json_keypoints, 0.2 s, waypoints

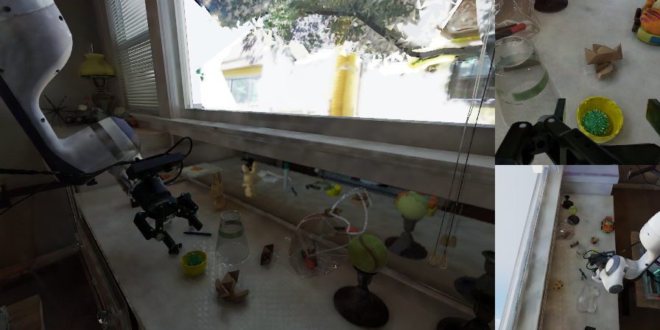R 419 16 86, 21 -79 -57, -97 -26 0, 80. Camera 208 -444 396, 63 72 -28, 75 -66 -2
{"arm": {"points": [394.0, 111.0, 154.3, 468.0, 29.0, 85.5, 370.9, 3.0, 85.5]}}

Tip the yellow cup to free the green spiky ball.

{"arm": {"points": [394.2, 96.7, 134.2, 468.6, 15.2, 65.5, 372.1, -11.4, 65.5]}}
